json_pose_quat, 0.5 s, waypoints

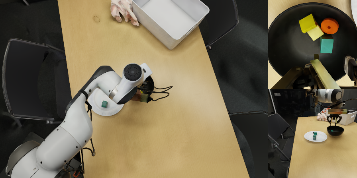R 780 -112 106, 12 5 -99, -39 92 0, 42. Camera 569 -243 1078, 18 12 -98, 54 -84 0
{"arm": {"position": [0.780, -0.112, 0.106], "rotation": [0.064, -0.196, 0.978, 0.012], "gripper": 0.042}}

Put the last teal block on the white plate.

{"arm": {"position": [0.783, -0.108, 0.039], "rotation": [0.066, -0.196, 0.978, 0.012]}}
